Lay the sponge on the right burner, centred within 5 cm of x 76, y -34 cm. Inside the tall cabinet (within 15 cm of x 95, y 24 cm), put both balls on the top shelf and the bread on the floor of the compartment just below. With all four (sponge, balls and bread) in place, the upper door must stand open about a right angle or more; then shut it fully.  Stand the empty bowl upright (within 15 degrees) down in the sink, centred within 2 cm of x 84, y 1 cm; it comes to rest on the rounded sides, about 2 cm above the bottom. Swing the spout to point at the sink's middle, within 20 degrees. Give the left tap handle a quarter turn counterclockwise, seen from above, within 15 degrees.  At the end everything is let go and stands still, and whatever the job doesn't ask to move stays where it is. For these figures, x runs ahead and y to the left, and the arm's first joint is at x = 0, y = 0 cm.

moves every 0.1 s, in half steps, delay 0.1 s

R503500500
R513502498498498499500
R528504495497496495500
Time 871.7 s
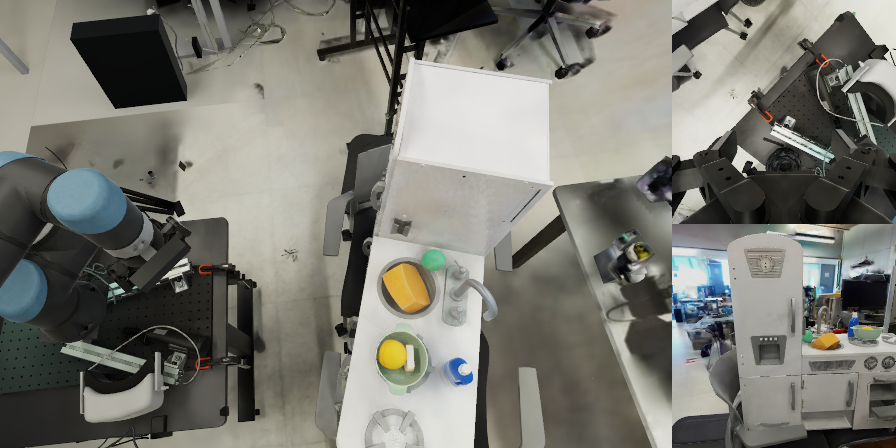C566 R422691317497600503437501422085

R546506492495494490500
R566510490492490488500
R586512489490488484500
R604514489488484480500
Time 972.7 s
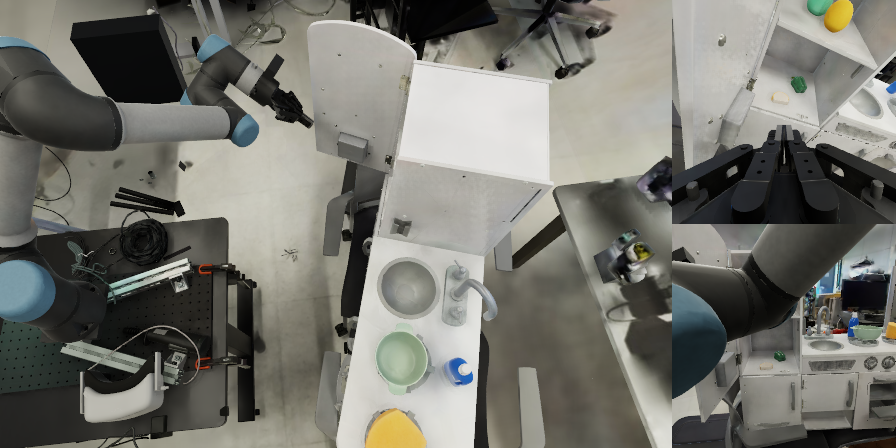C566 R483725430578552465484463409002

R459416588546552489500
R468416596546554489500
R473416600545554491498
R493410607542550491498
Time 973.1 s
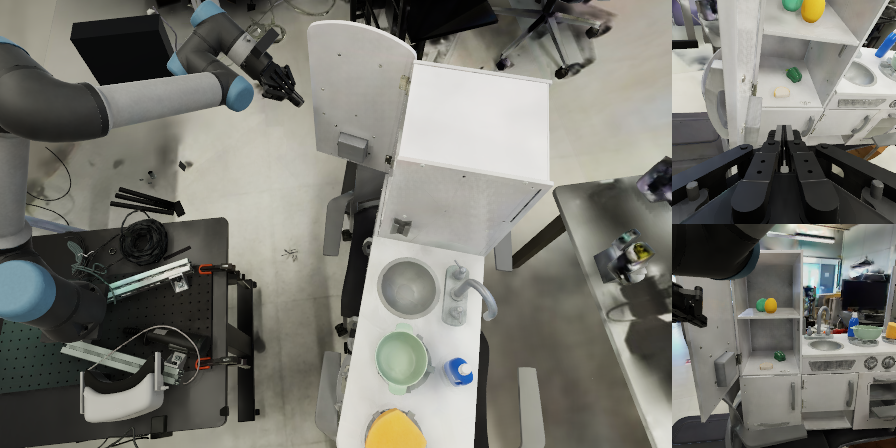C566 R478716440572556459463481409002

R509406613538546493498
R547398605528534495498
R579392596518522497498
R603394567510512498498
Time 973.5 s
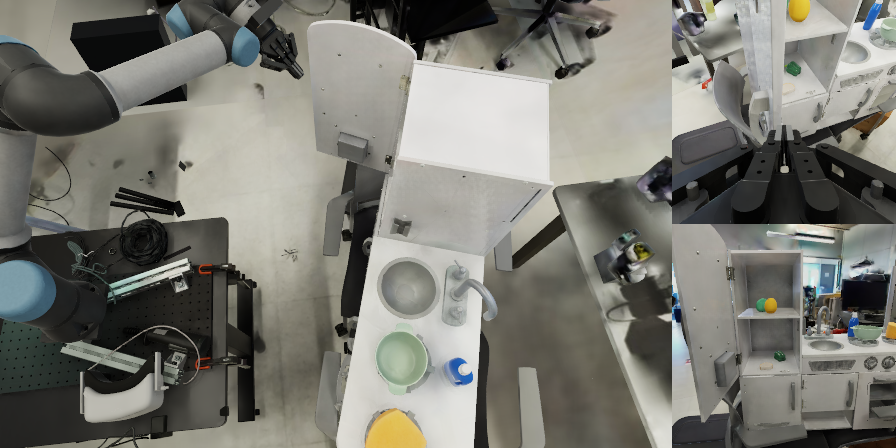C566 R479705454566560455446497416002

R618398537506506500498
R595426515
R567452502
R538476498
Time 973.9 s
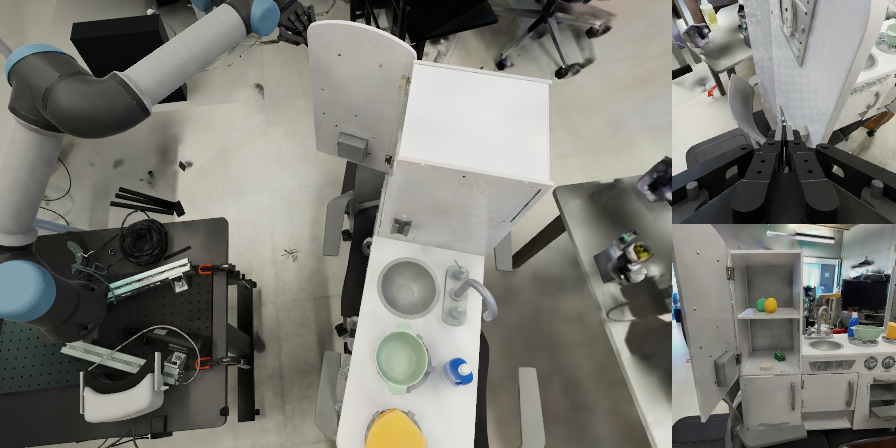C566 R491693460565561455443500418002

R521490497
R510498498
hold
R496504499
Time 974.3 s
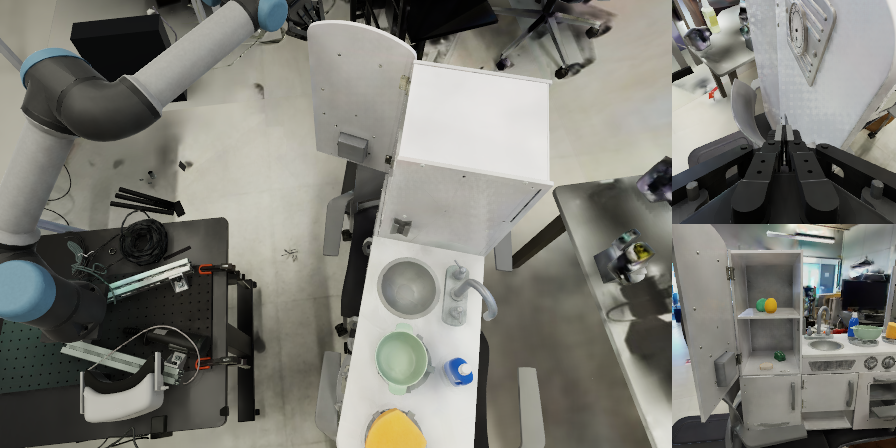C566 R496690460564562455442500418002

R493506499
R492504501
R493502502
R493496502
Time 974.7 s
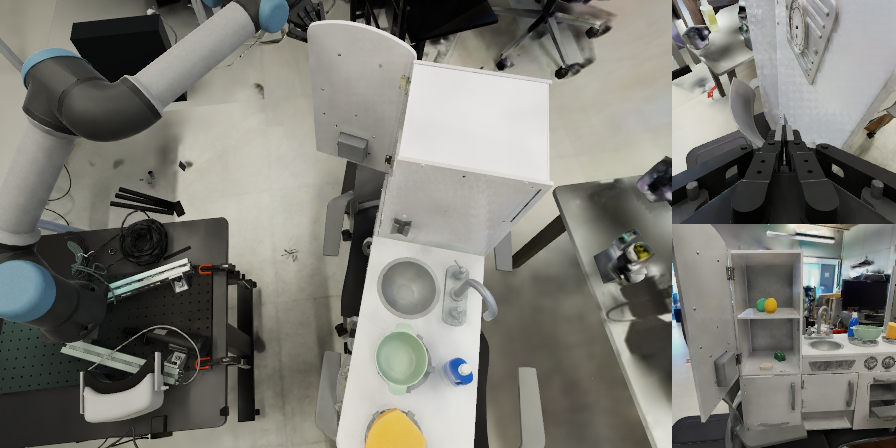C566 R496691460564562454442499418002

R496494502
R497492500
R500494500
R500494500
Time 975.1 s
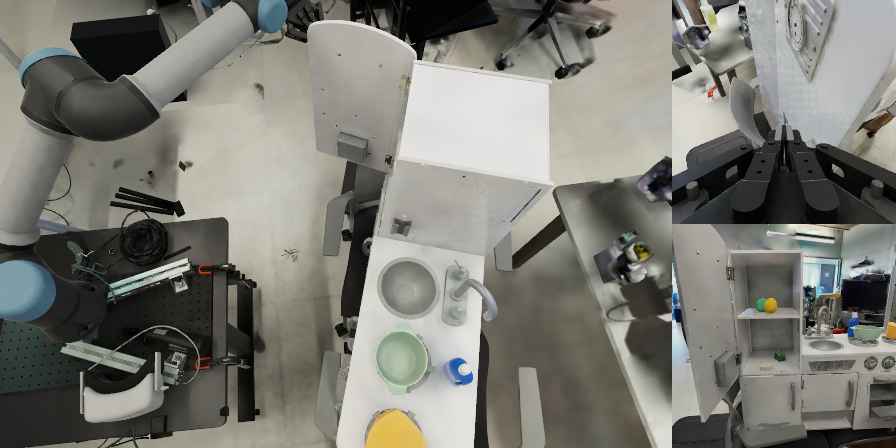C566 R495691460564562455442500418002

hold
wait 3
R496500489
R493500478
R488502468
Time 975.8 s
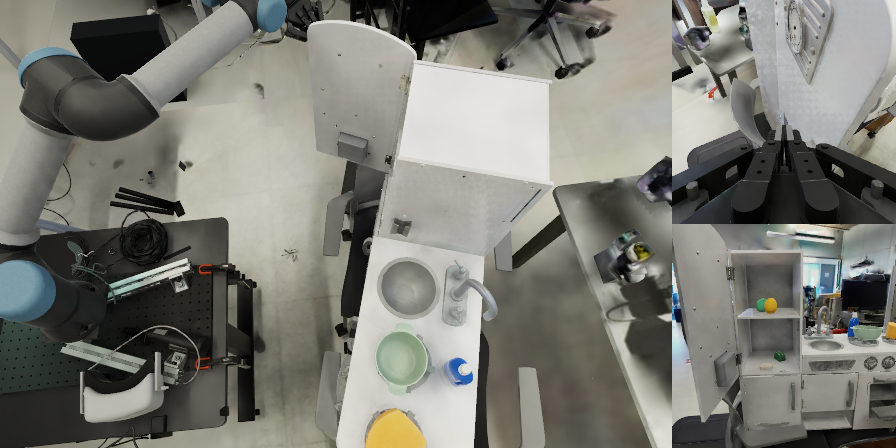C566 R495690460564562455442500418002

R486502461498496499498
R485504456498494499498
R485506453498492499498
R483506452498490499498
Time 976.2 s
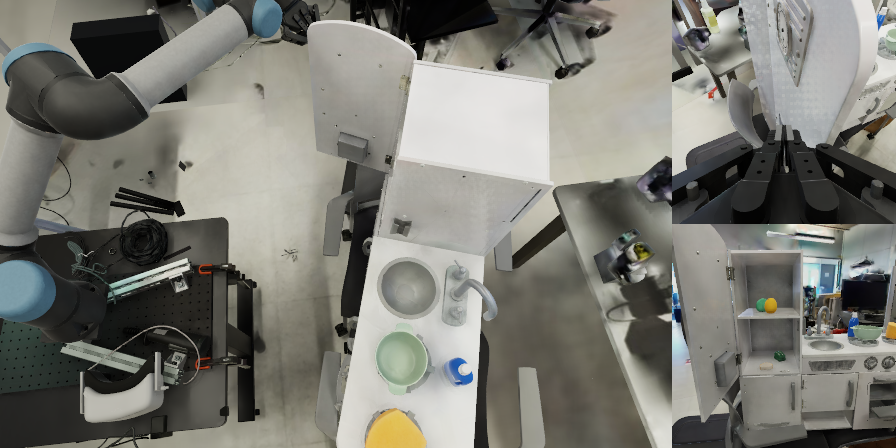C566 R493690456565561455443500418002

R483506452498490499498
R483508452498490499498
R483508452498490499498
R483508452498490499498
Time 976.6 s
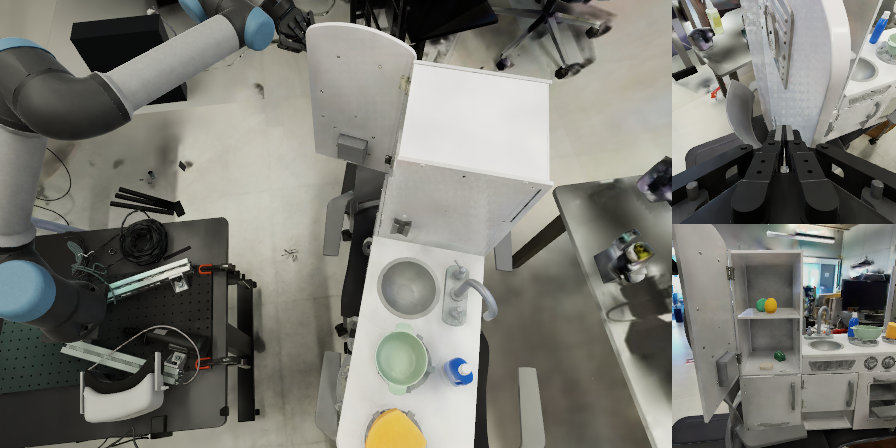C566 R491690450568561458447500415002

R487508450497490497498
R490510450497492497498
R494510448497492497498
R496510449497492497498
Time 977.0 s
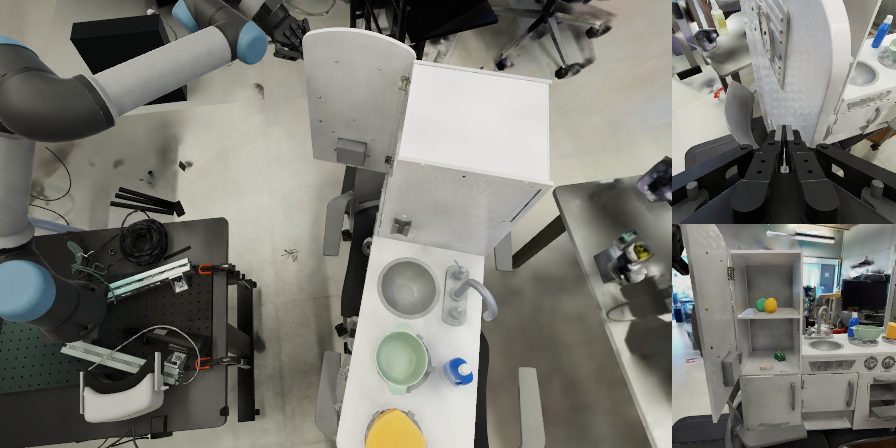C566 R489691445570560460450500413002

R497512448497492497498
R497512448497492497498
R497512448498492499498
R499512449498492499498
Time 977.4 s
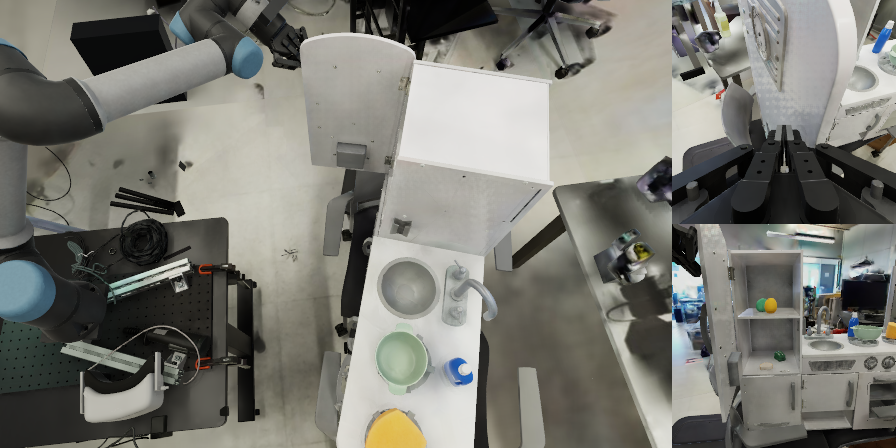C566 R489692439572558462453500412002

R502512449498492499498
R504512449498492499498
R507512448498490499498
R508512457498492499498
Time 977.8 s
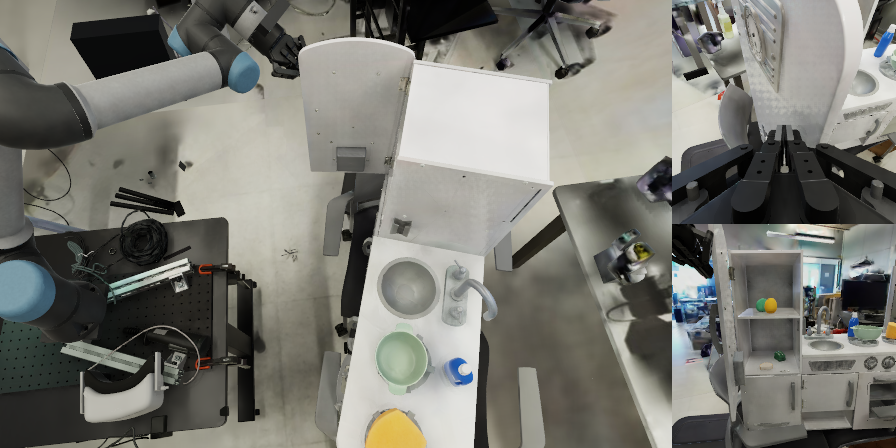C566 R489692434574557464456500410002

R508512457498490499498
R509512455497490497498
R510514454497490497498
R509512458498492499498
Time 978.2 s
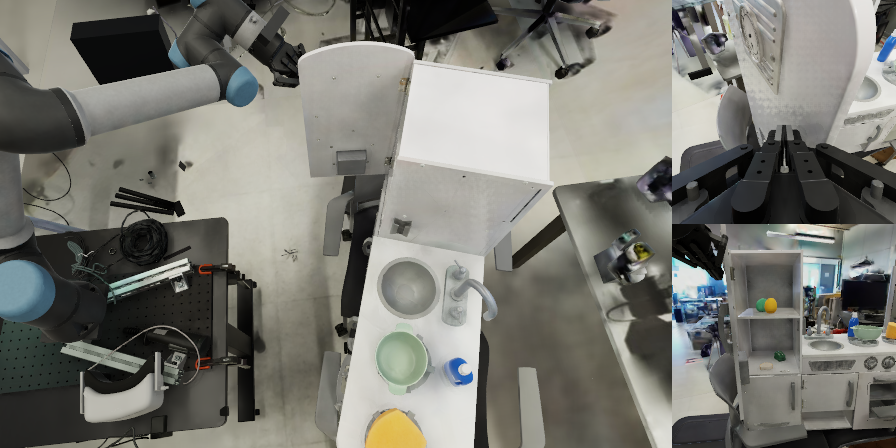C566 R490693428576556467460500408002

R511512457498492499498
R514512456498490499498
R516512456498490499498
R515512460498492499498
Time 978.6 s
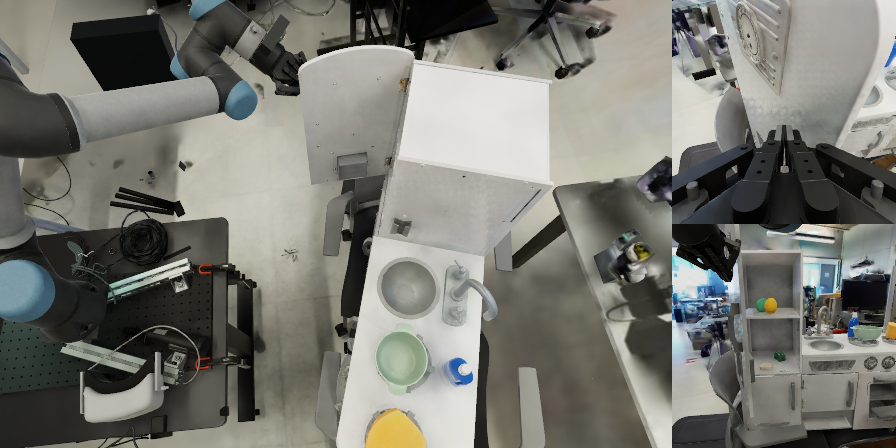C566 R491694423578555470464500407002

R515512460498492499498
R517512459498490499498
R518512457498490499498
R515512463498490499498
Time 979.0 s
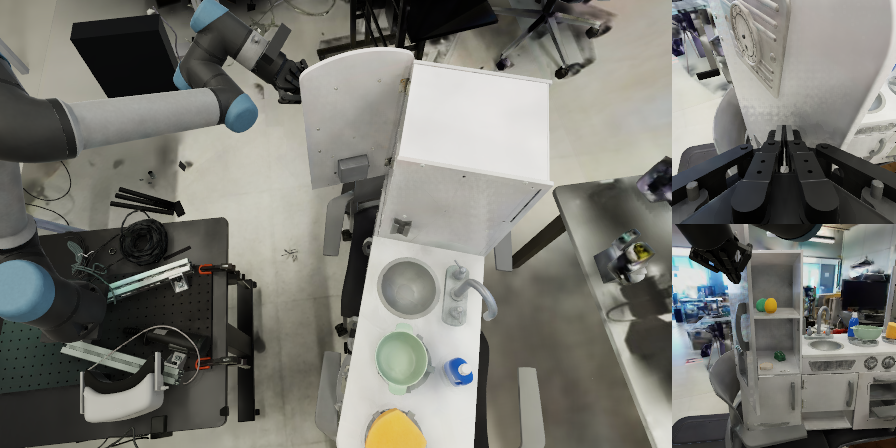C566 R493695419579555472467500406002

R518512463498490499498
R521512463501490498498
R524512460501490498498
R520510467500492500498
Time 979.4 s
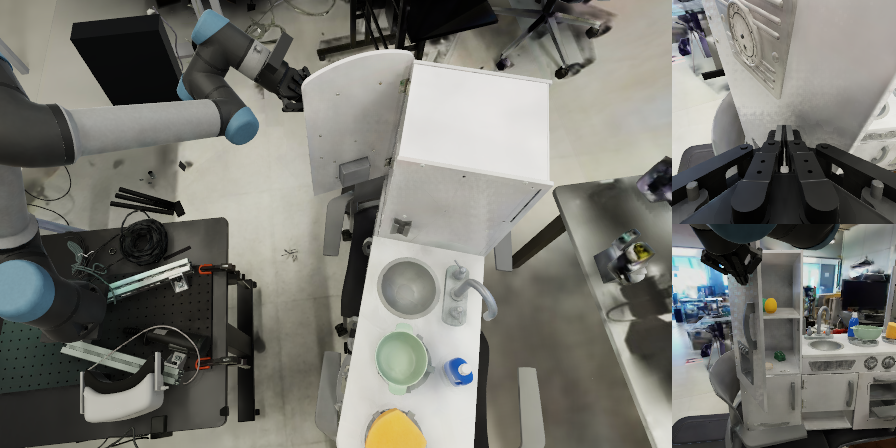C566 R496696415581554476471500404002

R521512466498492499498
R521512466498490499498
R524512463498490499498
R519512469498492499498
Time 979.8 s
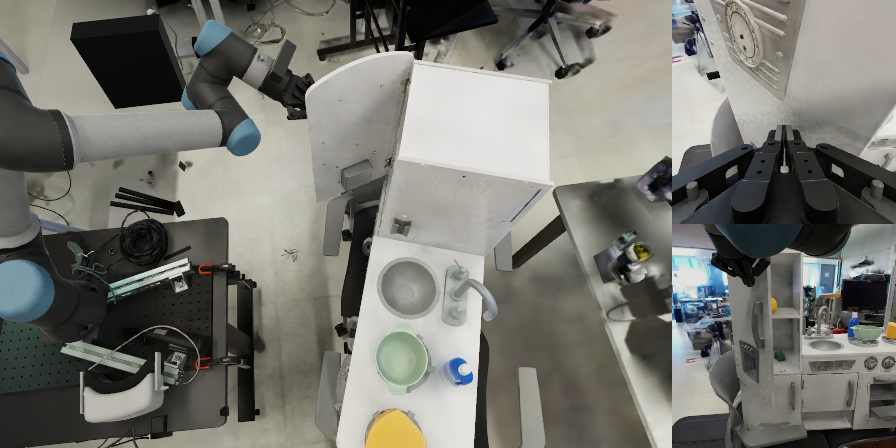C566 R498697411582553478474500403002

R522510468498492499498
R524508468498490499498
R527508465498490499498
R531508463498490499498
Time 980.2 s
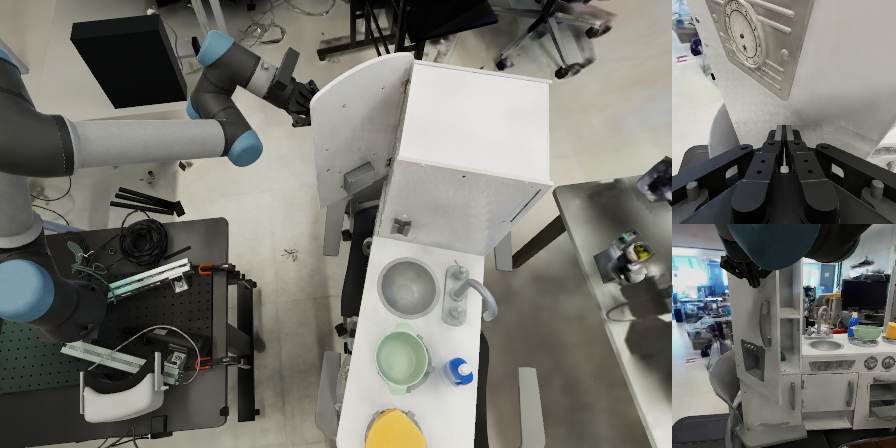C566 R501697408583553481478500402002

R532508462498488499498
R531508463498488499498
R533508465500488497498
R534508466500488497498
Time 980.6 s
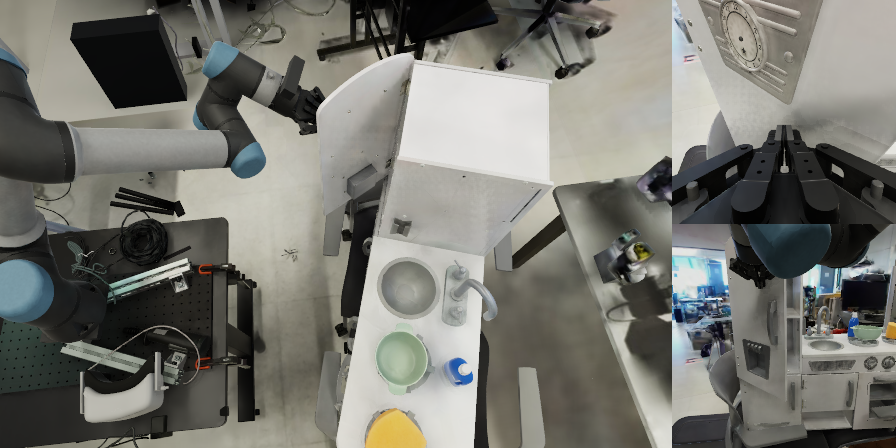C566 R505698404584552485482500402002

R538508467500488497498
R538508467500488500498
R540512468500488500498
R535514472500490500498
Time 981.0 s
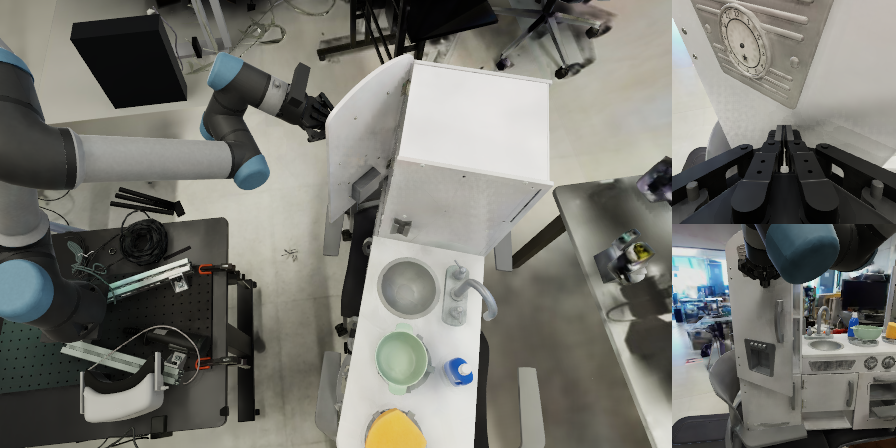C566 R509697400586550489487501401002

R536514473500490500498
R538516474497490500498
R540516474497490500498
R542516473497490500498
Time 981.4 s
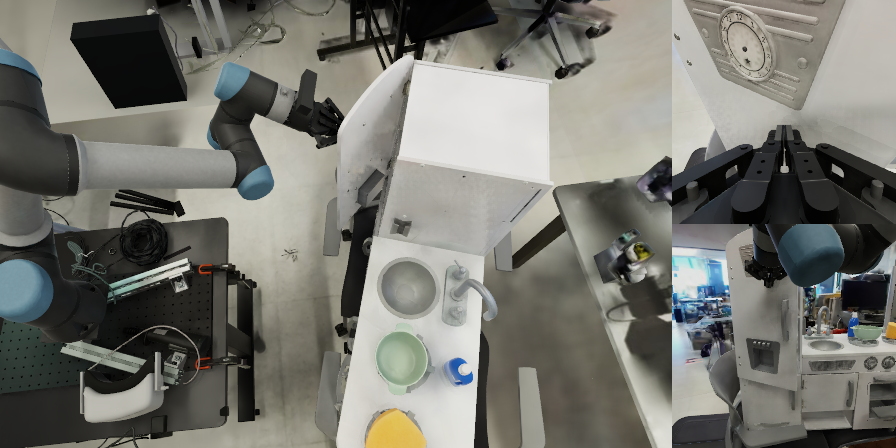C566 R513697397586550493492501400002

R543514474500490500498
R537514479500492500498
R537512479500494500498
R538512480
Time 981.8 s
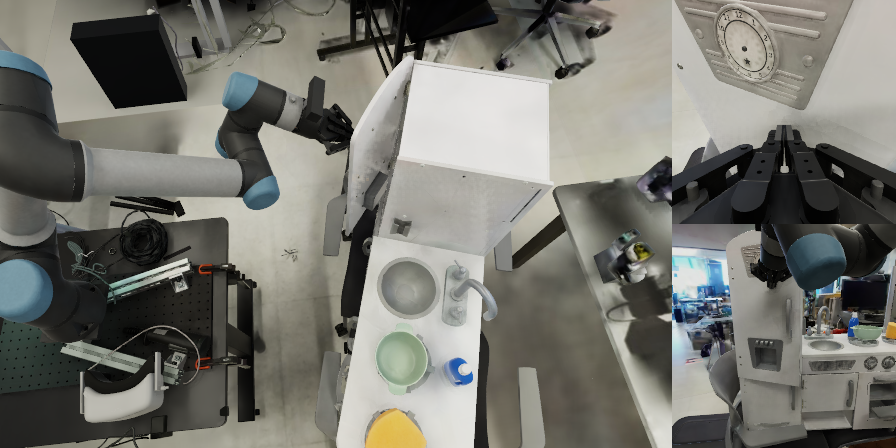C566 R518698394587550496496500400002

R542510478499494502498
R545510478499494502498
R548510478499494502498
R538512483
